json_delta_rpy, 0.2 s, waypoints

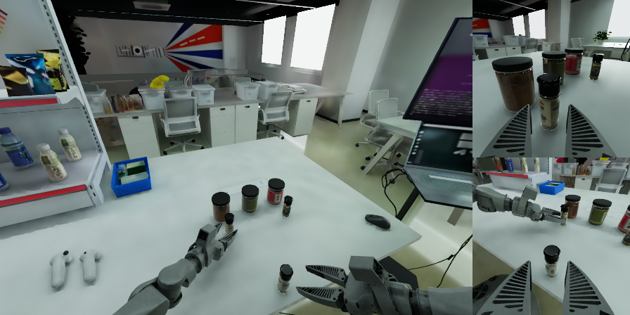R 356 -188 130, 49 66 -57, 80 -60 -1, 66. L 605 53 46, 84 -43 -33, -46 -89 0, 69. Base. Camera 46 26 716, 87 -1 -49, 0 -100 1

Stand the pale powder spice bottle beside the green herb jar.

{"right": {"position": {"x": 8.6, "y": 14.8, "z": -24.9}, "rotation": {"roll": 0.0, "pitch": 0.2, "yaw": 0.1}, "grip": 0.56}, "left": {"position": {"x": -11.7, "y": 6.7, "z": 20.2}, "grip": 0.58}}
